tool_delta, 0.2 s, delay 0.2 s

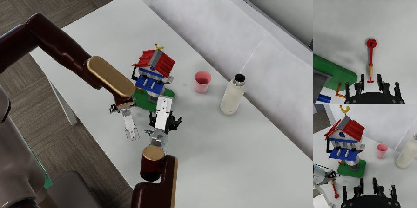R 33 993 518, 18 48 86, 98 0 -20, 22. L -130 1173 636, -8 95 30, -96 1 -29, 31. Camera 1218, 0 87 49, 100 0 0

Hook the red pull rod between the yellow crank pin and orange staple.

R500500500500500500501 L501501500499501499501
